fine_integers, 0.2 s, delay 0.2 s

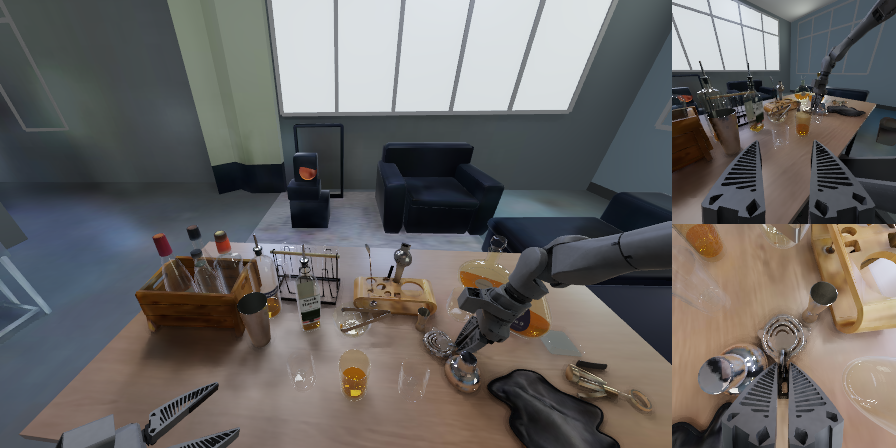R 322 -340 20, 8 28 -96, 96 -28 0, 17. L 112 240 169, 62 -71 -34, -75 -66 0, 91. Base. Camera -117 23 696, 87 -1 -50, -2 -100 -1
32215,-34042,2024,-23486,-17657,-3534,1692,11235,24037,16871,20429,-9233,14319,9108,0,0,0

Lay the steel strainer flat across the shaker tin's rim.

32044,-34048,2519,-23450,-17658,-3496,1052,11211,24057,16875,20427,-9251,14307,9252,-4,-8,-5
